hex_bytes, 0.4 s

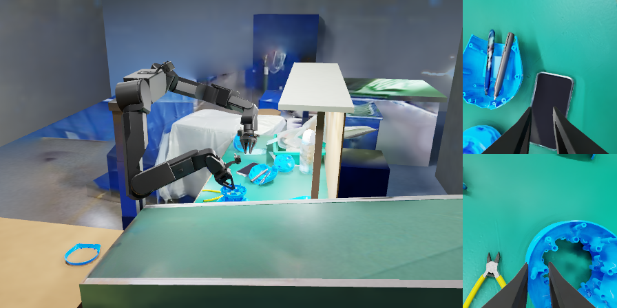R 3 732 1602, 56 82 9, 12 3 -99, 22. L 84 700 1954, -4 92 -39, -88 15 44, 24. Camera 818, 0 34 94, 100 0 0

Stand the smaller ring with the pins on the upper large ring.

7FF8047FC7F87FB802FFF800800800800800800BEE
